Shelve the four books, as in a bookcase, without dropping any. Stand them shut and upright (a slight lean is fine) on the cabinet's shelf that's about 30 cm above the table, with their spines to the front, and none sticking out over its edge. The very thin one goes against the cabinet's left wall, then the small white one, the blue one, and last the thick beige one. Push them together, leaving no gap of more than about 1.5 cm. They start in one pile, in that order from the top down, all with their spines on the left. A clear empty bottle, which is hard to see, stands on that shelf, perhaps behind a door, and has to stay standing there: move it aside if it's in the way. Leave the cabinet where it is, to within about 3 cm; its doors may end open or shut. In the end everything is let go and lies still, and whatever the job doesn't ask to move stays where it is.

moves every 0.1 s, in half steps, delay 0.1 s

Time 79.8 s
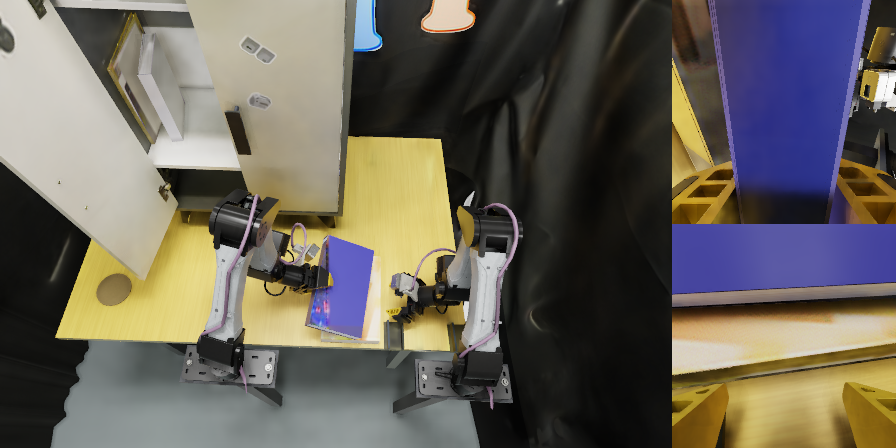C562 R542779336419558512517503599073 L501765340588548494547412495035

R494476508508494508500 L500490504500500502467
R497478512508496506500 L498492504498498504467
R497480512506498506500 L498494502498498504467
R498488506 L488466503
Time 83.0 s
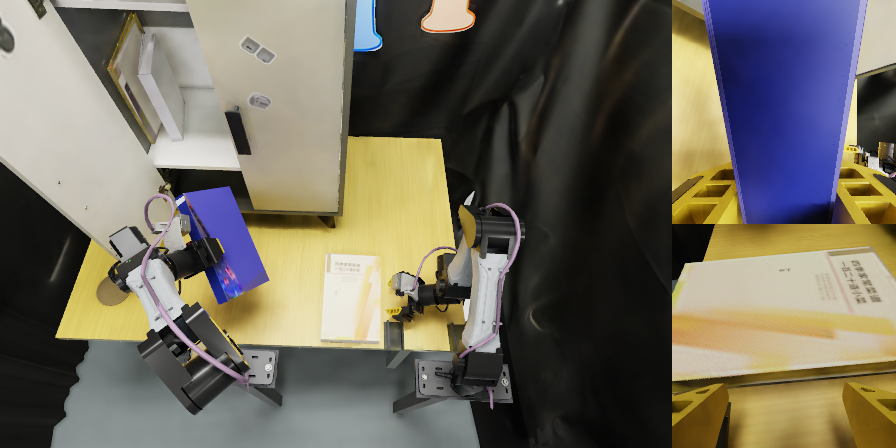C562 R541776336417554510513501599073 L434714345540566563579440512033

L460364570549500519490
L460360574549500523490
L458354578551500525490
L466376568547502523490
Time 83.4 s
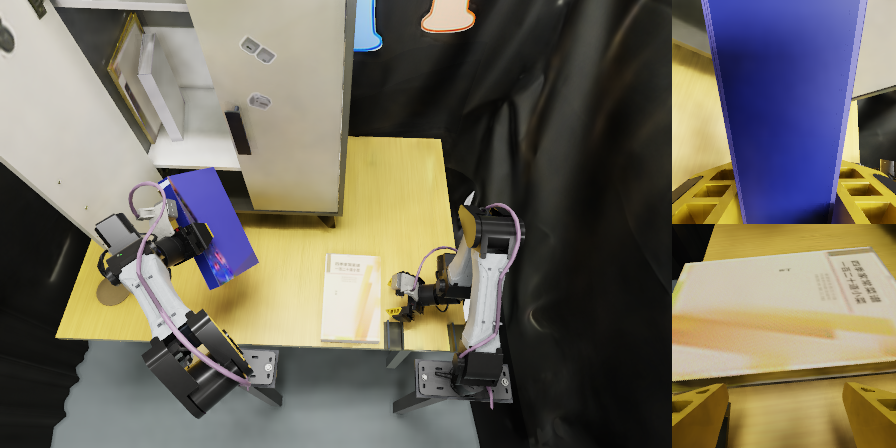C562 R541776336417554511513501599073 L430703350534563570582443511033

L468372570547504525490
L466364572550502529490
L470374566548504527490
L466360572552504531490
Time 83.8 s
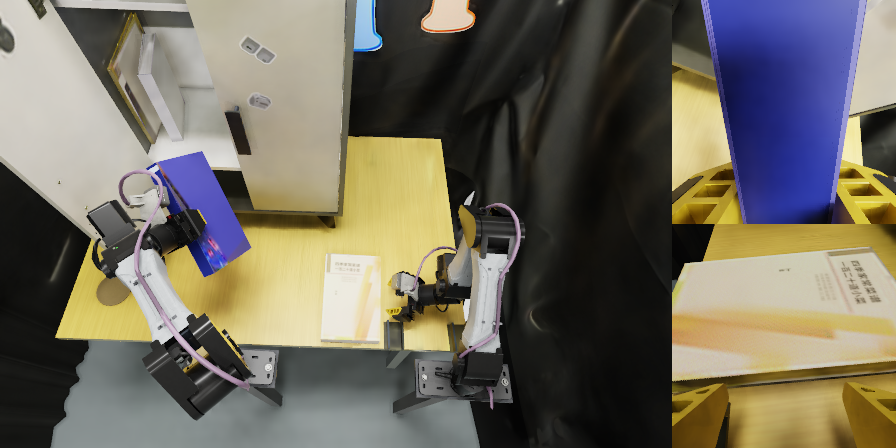C562 R541776336417554511513501599073 L427696354528560574583446512033

L464356572552502533490
L470368566550504531490
L471378562548506531490
L471378560548506531490
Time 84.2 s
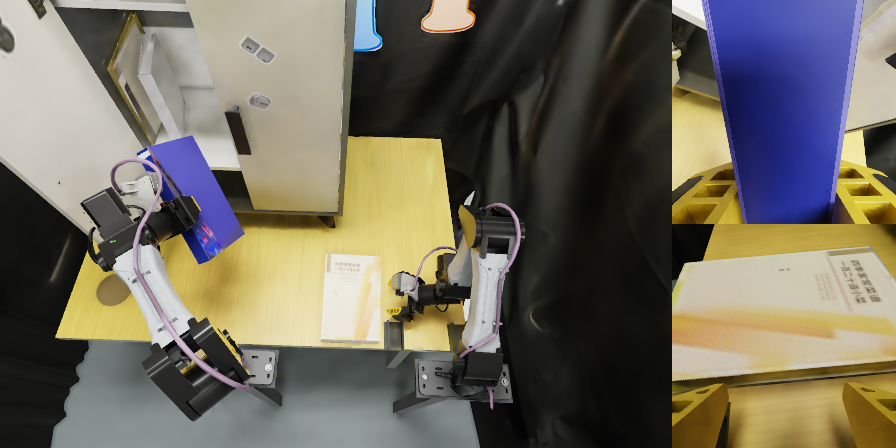C562 R541776336417554511513501599073 L424689358523558578585449512033

L471374562548504531490
L470366566550504533490
L471372562550506533490
L471376560548506533490
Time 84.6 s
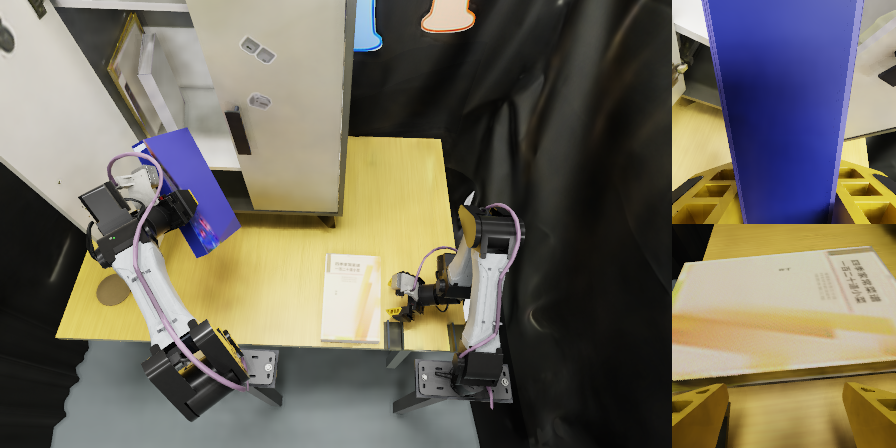C562 R541776336417555511513501599073 L423686360520556580586451512033

L471378558548506531490
L473378558548506531490
L473376558548508533490
L473372558550508533490
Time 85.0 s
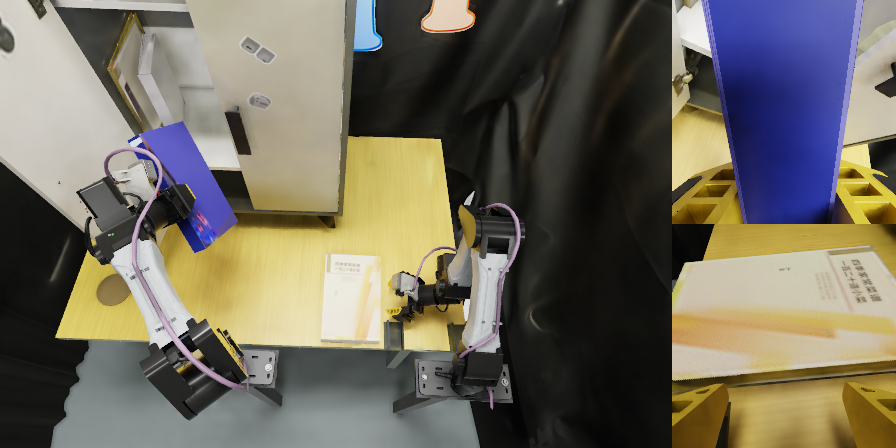C562 R541776336417555511513501599073 L422684362518556581587452513033

L473370558550508533490
L475372555550506533490
L477378553548508533490
L479382549548508533490
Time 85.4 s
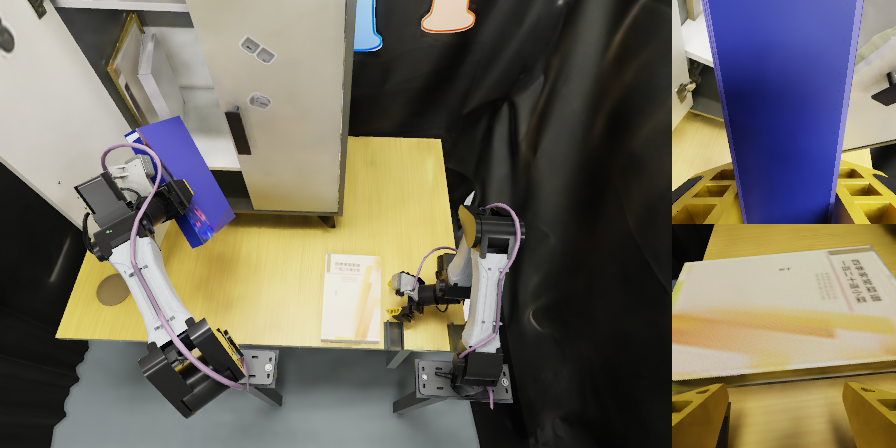C562 R541776336417555511513501599073 L421682364517555582588453513033

L479384547548508531490
L479384547548508531490
L479384547548508531490
L480388545546508532490
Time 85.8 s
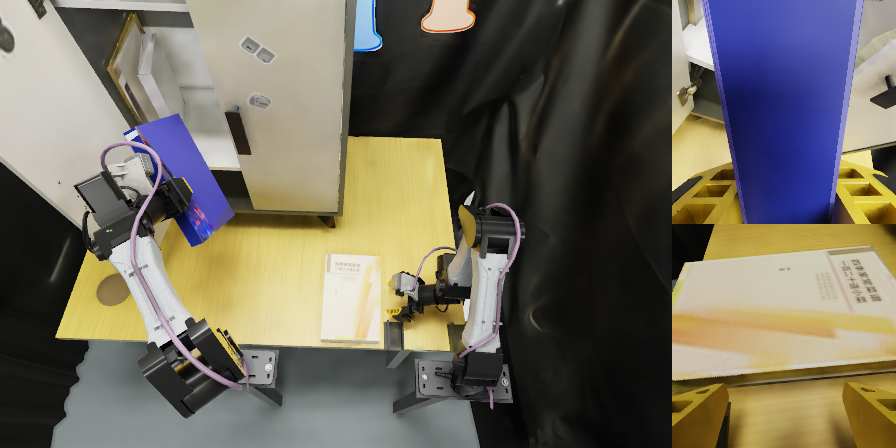C562 R541776336417555511513501599073 L421680364516554583588454512033

L482402541542508528490
L488424533535508524490
L489448527527508519490
L491464521521504515490
